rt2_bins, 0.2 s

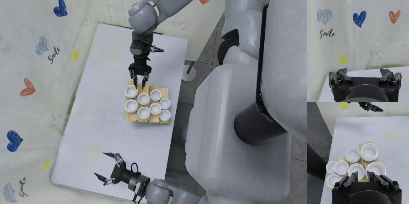R 302 -145 252, -3 55 -83, 100 3 -2, 26. L 408 209 214, 94 -15 -30, -16 -99 -2, 89. Camera 198 60 1029, 4 -19 -98, -98 -19 0

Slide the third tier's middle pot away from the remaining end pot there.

0 115 130 117 128 127 128 177 128 128 128 128 128 128 0
